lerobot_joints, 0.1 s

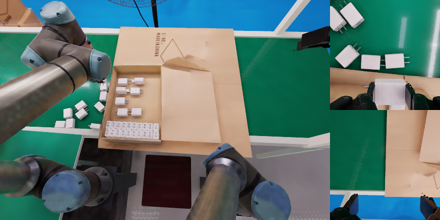R joints 45 -128 110 -96 -70 -40, 378 -362 427, 51 -1 -86, 0 100 -1, 87. L joints 75 -90 119 -119 -90 69, 459 319 131, 0 0 -100, 99 11 0, 44. Camera 70 -8 750, 36 4 -93, 5 -100 -2
{"right_j1.pos": 45.1, "right_j2.pos": -127.5, "right_j3.pos": 110.1, "right_j4.pos": -96.3, "right_j5.pos": -69.7, "right_j6.pos": -40.4, "right_grip.pos": 99, "left_j1.pos": 75.0, "left_j2.pos": -90.0, "left_j3.pos": 119.0, "left_j4.pos": -118.8, "left_j5.pos": -90.3, "left_j6.pos": 69.5, "left_grip.pos": 50}

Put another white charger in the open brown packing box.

{"right_j1.pos": 45.1, "right_j2.pos": -127.5, "right_j3.pos": 110.1, "right_j4.pos": -96.3, "right_j5.pos": -69.7, "right_j6.pos": -40.4, "right_grip.pos": 100, "left_j1.pos": 70.6, "left_j2.pos": -89.7, "left_j3.pos": 113.7, "left_j4.pos": -113.9, "left_j5.pos": -90.3, "left_j6.pos": 68.9, "left_grip.pos": 5}
